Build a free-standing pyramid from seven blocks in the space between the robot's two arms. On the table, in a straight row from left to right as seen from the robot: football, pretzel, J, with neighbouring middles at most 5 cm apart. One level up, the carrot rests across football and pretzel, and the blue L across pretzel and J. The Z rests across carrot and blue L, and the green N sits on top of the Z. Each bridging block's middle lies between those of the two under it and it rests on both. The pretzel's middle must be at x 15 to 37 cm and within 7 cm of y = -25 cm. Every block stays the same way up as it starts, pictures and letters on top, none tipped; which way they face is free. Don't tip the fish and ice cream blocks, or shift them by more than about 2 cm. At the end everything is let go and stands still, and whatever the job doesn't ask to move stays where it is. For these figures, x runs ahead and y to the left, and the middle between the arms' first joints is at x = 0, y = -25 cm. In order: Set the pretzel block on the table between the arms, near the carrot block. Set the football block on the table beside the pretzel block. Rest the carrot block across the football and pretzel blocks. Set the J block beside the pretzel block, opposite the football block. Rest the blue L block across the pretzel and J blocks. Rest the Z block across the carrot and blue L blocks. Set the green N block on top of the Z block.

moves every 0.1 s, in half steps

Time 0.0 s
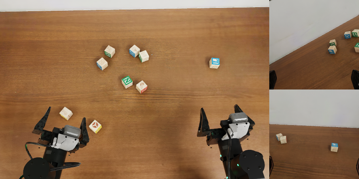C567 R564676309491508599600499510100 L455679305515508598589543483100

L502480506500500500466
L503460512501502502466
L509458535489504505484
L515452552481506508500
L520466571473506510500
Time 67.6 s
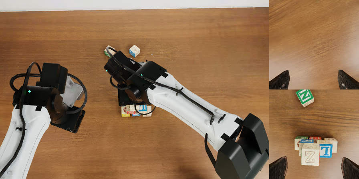C567 R504688324499596527600499507065 L453691303504599512594500466066

R472442564499472506500
R472488566494464502500
R472510566493460500500
R470522563494458502500
R472528559494458502500
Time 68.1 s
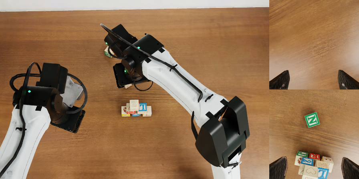C567 R501689338496597523597498526065 L453691303504599512594500466066

R471534555494458502500
R473538554494458502500
R475542545494460502500
R476538537495464503500
R477528527495470503500
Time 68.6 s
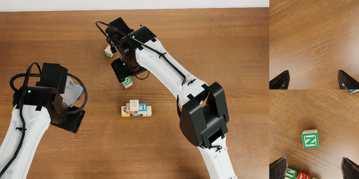C567 R499700347495598517589497545065 L453691303504599512594500466066

R482520512496480505500
R488514503496488505500
R491512497496494505500
R492516495498496504500
R496522493
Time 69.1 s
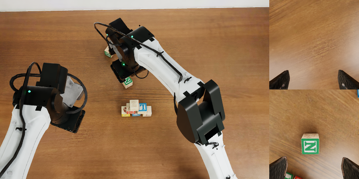C567 R499704349494599514585498552065 L453691303504599512594500466066

R498522489494498502500
R496516491
R496514493
R497514492495500503500
R496506493
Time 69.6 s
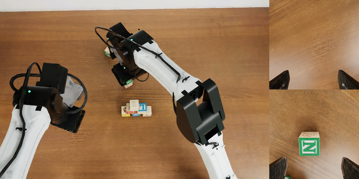C567 R500708347495599512585498552065 L453691303504599512594500466066

R493500497
R493500497
R492500495
R493500497
R496500498
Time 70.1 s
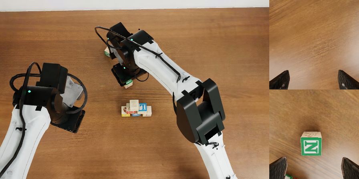C567 R499708347494599511585499552065 L453691303504599512594500466066

hold
hold
hold
hold
R497520502
R494538506502498499500
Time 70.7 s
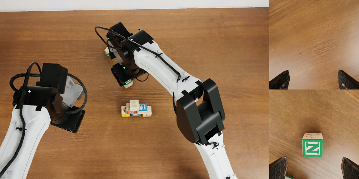C567 R498708348492599512585500553065 L453691303504599512594500466066

R492556505
R496568501497496495500
R498554497497496495500
R499534496
R498514497
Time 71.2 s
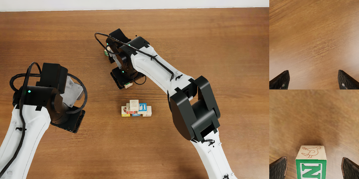C567 R498717348493599511585500553065 L453691303504599512594500466066

R496508498
R498508497
R498508497
R498508497
R498508497
R501508497499498498460
R502508499499500498460
R502506499500500500476
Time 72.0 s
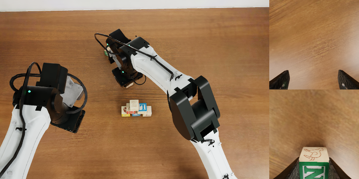C567 R497718349493599511585500553030 L453691303504599512594500466066

R502504499500500500491
R492468510505500504491
R482432524513500508492
R485386514514506510490
R488344503516512513490
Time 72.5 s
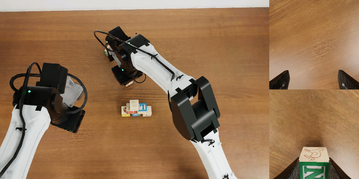C567 R498714348494599510585500553030 L453691303504599512594500466066

R497322478516522513490
R491342487520520516490
R492334477520526516490
R509348448512532511490
R521348426510538508490
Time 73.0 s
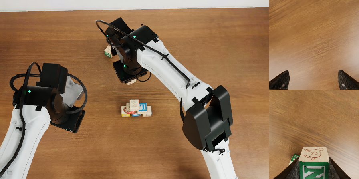C567 R500693340493599512591501542030 L453691303504599512594500466066

R522366424511542510490
R523396423510542508490
R526442426507544507490
R526470426503546505490
R519490442503546505490
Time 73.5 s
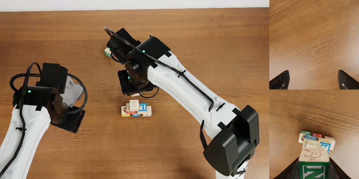C567 R504683325495599514598502521030 L453691303504599512594500466066

R513494458505542504490
R510490475505534504490
R507490488507522503490
R502488499507514503490
R500490500507510503490
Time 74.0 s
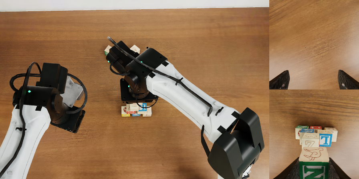C567 R505688320499599512600501507030 L453691303504599512594500466066

R500490500506506501490
R500494500504506499490
R500496500504504499490
R500502500503504498490
R500506500
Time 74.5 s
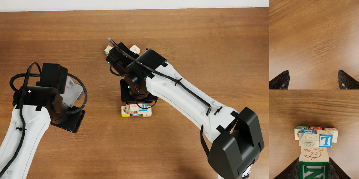C567 R505690320499599512600500506030 L453691303504599512594500466066

R498504501
hold
R500496500
R498494501
R498492501
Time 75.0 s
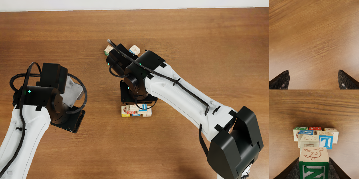C567 R505691320500599512600500505030 L453691303504599512594500466066

R498492501
R498492501
R499492503
R498492501
R498494501
